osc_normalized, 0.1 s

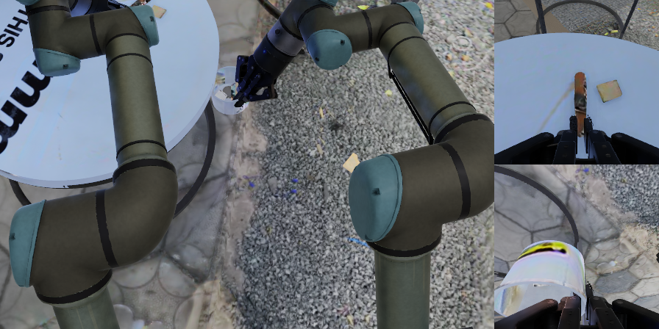R 641 68 441, -27 59 -76, -93 -37 4, 7. L 856 283 535, 34 -43 -84, -81 -59 -3, 10. Camera 2 173 1655, 37 -7 -93, -19 -98 0

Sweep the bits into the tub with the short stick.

[0.000, 0.000, 0.000, 0.000, 0.000, 0.000, 1.00, -0.028, -0.019, -0.005, 0.000, 0.000, 0.000, 1.00]
